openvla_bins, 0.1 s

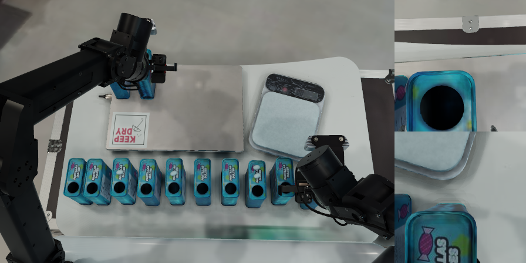R 242 104 786, 5 -4 100, 100 0 -5, 35. L -124 -142 880, 6 -12 99, 100 5 -6, 51. Camera 872, -4 -36 -93

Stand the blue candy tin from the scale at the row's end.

129 130 131 128 128 128 67 128 128 128 128 128 128 147
